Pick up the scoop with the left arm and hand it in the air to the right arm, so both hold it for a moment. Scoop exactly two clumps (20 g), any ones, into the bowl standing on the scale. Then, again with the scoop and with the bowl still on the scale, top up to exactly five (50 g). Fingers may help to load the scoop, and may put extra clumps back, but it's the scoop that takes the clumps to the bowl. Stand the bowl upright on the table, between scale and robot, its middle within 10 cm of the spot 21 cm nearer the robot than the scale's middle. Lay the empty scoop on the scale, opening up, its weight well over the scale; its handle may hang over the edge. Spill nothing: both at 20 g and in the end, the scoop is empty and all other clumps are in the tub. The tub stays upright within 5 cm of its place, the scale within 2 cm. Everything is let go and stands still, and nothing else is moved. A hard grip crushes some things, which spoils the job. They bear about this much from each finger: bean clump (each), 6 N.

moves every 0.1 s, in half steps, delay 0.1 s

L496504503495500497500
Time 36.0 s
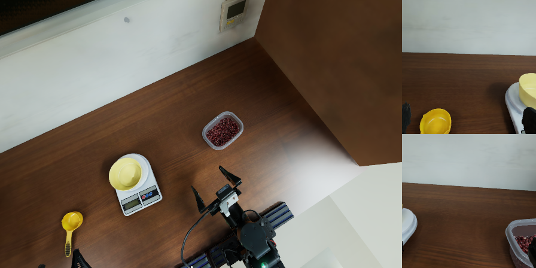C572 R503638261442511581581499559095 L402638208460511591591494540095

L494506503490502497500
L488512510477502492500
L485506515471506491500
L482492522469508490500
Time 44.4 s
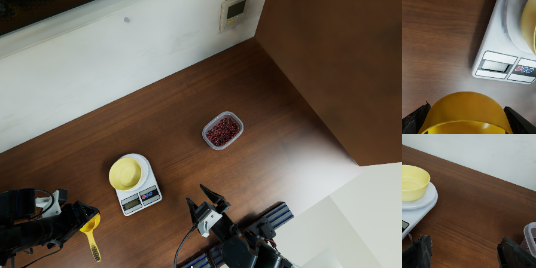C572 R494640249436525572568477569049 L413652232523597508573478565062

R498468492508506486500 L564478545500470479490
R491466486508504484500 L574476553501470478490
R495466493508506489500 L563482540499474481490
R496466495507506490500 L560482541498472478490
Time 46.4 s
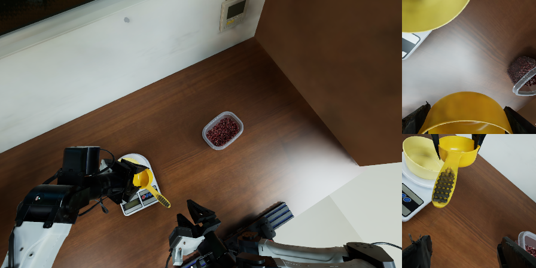C572 R487637239441540570550451571049 L454646262545587521528464589062

R496474503501504507500 L524492515499494488490
R496474503501504507500 L526492516499494488490
R496474503501504507500 L524492515499494488490
R496474503501504507500 L518492512498494490490
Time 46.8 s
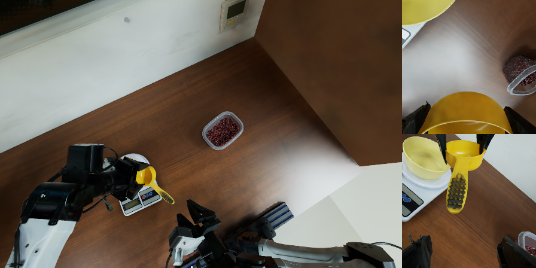C572 R487637239441540570550451571049 L456646264546586522525464590062

R496474503501504507500 L512492507500496491490
R499478502502504505500 L511492506499496493490
R499488502 L509494505499498493490
R502494501 L510494503499498493490
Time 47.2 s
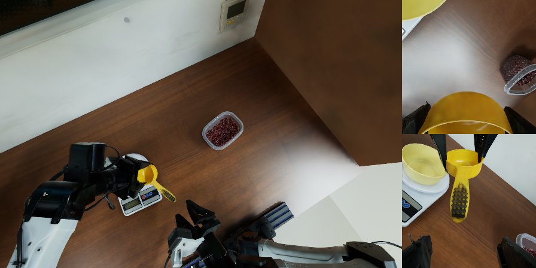C572 R487634239440538570552452570049 L457646264547586522524464590062

L510494503499498493490
L510494503499498493490
L508494502501498494490
L510494503501500494490
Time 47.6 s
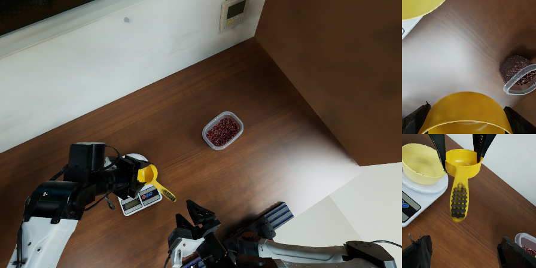C572 R487634239441538571553452570049 L457645265547586523523464590062

L508496502499500493490
L509496500499500493490
L508496502499498493490
L508496502499498493490
L508496502498498495490
L508496502
L508496502
L508496502
L508496502
L508496502
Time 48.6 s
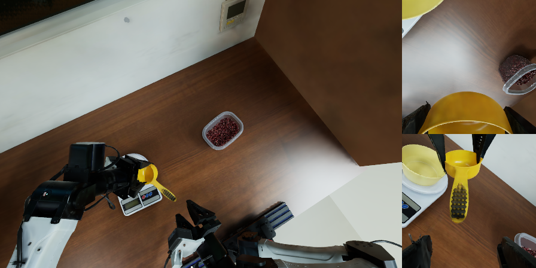C572 R487633239441538571553452570049 L458645265547585523523463590062

L506496501
L504496500
L504496500
hold
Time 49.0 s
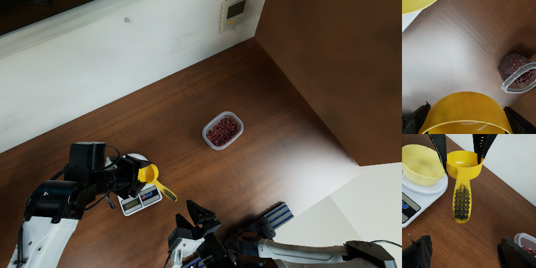C572 R487633239441538571553452570049 L458645265548585522522464591062

hold
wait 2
R489502508497500501500
R481502515495500502500
R465508527491500500500
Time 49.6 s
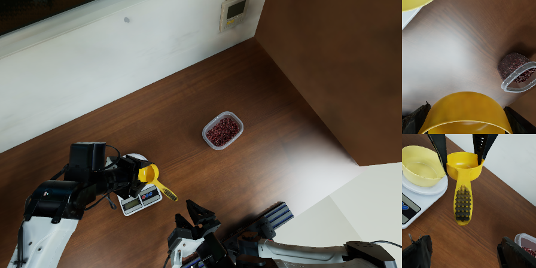C572 R486633240441537571554453570049 L459645265549584522521464591062

R457514529491496495500
R457518525492492494500
R463518519494490494500
R467516514495490497500
